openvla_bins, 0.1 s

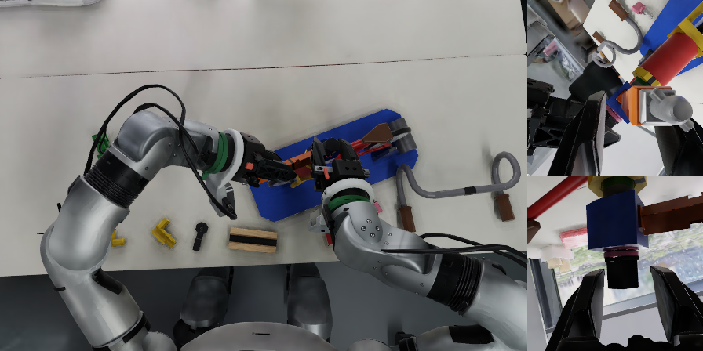R 94 -45 636, -12 -72 68, -98 -4 -21, 32. L 31 -10 649, 80 18 57, -44 -48 76, 28. Camera 862, -1 -15 -99

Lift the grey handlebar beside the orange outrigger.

129 132 124 128 128 128 100 124 127 126 128 128 128 88
